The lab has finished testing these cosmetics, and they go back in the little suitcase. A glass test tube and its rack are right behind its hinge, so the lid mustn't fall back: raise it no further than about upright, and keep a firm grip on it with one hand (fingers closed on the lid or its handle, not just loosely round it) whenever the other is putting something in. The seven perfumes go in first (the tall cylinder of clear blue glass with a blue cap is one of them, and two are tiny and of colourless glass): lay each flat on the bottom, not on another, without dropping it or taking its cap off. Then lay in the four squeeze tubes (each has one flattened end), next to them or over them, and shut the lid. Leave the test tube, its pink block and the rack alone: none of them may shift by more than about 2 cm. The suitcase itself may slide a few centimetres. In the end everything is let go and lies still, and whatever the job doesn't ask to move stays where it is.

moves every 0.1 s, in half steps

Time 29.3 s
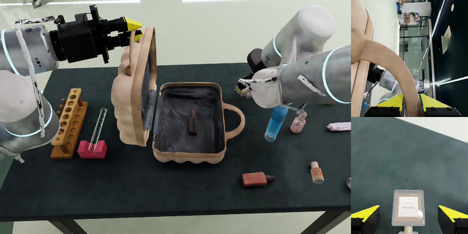C550 R562667429475586544587500549065e595548307 L476581388593502537503400498014e338609283

R492526509
R493526511
R494526512
R495524509
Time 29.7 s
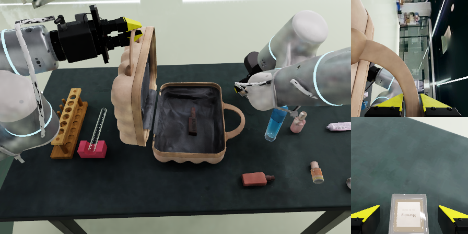C550 R560672431475586544587500550065e593551309 L476581388593502537503400498014e338609283

R496514505500500500460
R498506501500500500460
R500500500500502500460
R500500500500502500468
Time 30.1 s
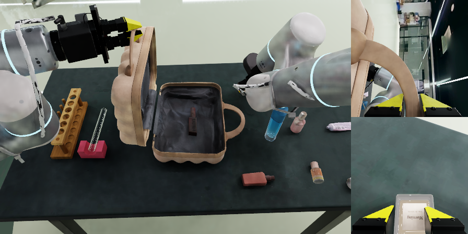C550 R560674432475586544587500549031e593553310 L476581388593502537503400498014e338609283

R500500500500500500470
R500500500500500500470
R500500500500500500470
R500472500
R500444500
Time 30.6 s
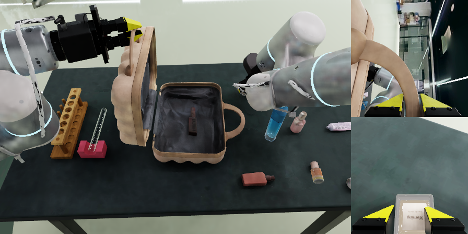C550 R560672431476587543587500549031e593551309 L476581388593502537503400498014e338609283

R470416498500486500490
R441402493502472499490
R414400491503466500490
R405404488502464503490
